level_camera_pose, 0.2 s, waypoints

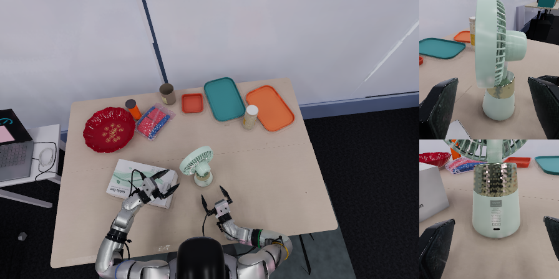R -5 1003 208, -44 6 90, 90 2 44, 80. L -156 887 238, 79 10 60, 61 -2 -79, 64. Camera 1076, -1 91 41, 100 1 0
R499751302456506590590502544080 L461722309579510560561498421064

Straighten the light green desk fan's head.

done
